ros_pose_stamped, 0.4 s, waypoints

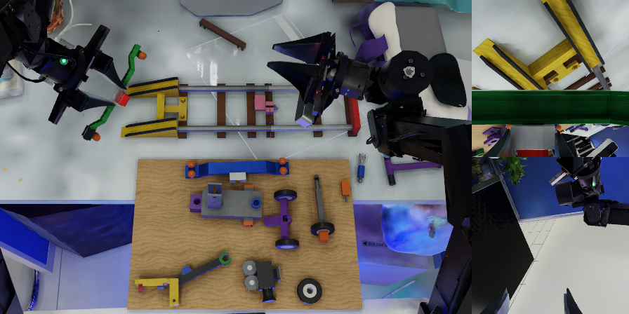R 417 -85 205, 28 96 9, -94 26 22, 33. L 416 178 109, -2 -57 -82, 78 -52 34, 28. Camera -5 -2 855, 37 -2 -93, -4 -100 1
right_pose: {position: {x: 0.4172, y: -0.0851, z: 0.2050}, orientation: {x: -0.341, y: 0.584, z: 0.506, w: 0.536}}
right_gripper: {position: 0.0334}
left_pose: {position: {x: 0.4157, y: 0.1776, z: 0.1092}, orientation: {x: 0.861, y: 0.414, z: -0.138, w: 0.263}}
left_gripper: {position: 0.0278}

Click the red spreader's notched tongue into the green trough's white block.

right_pose: {position: {x: 0.4172, y: -0.0851, z: 0.2050}, orientation: {x: -0.341, y: 0.584, z: 0.506, w: 0.535}}
right_gripper: {position: 0.0345}
left_pose: {position: {x: 0.4149, y: 0.2429, z: 0.0804}, orientation: {x: 0.958, y: 0.241, z: 0.001, w: 0.155}}
left_gripper: {position: 0.0000}
